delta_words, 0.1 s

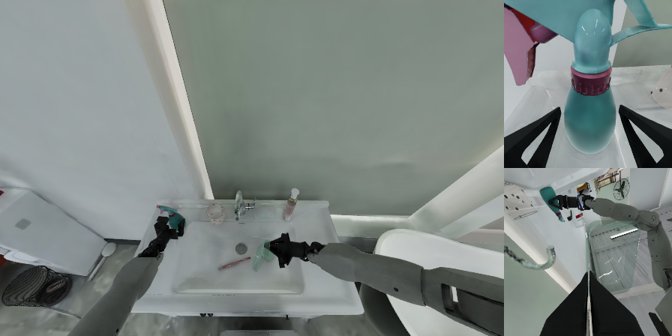R 66 696 258, -98 -19 6, 0 -29 -96, 2. L -400 834 435, 8 31 95, 100 0 -9, 89. Base. Camera 1039, 1 71 71, 100 -1 0

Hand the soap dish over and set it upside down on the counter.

R right 0 tipaway 0 close 2 L right 5 up 2 near 5 tipaway 0 open 1 B500500500
